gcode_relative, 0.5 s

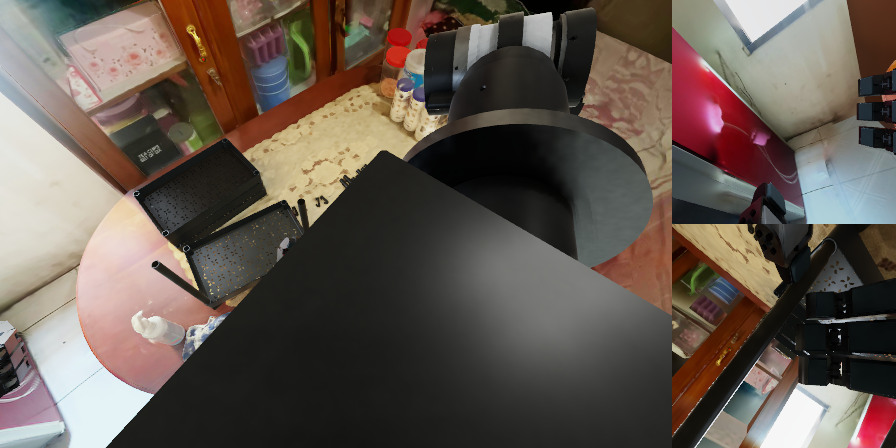R 299 -273 117, 89 -46 -1, -46 -89 -1, 11, tips -111 -70 127, -95 -94 120, -65 -103 118, -43 -121 111. L 606 417 183, 78 53 -33, 52 -84 -14, 114, tips -111 42 144, -161 175 129, -136 197 129, -108 214 122. Base. Head -52 62. Camera 19 -49 875, 29 -37 -89, -79 -62 0

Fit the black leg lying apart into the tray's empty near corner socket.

T1 G91 G1 X0.1 Y0.9 Z-2.6 A0.0 B-0.2 C0.2 S11.1
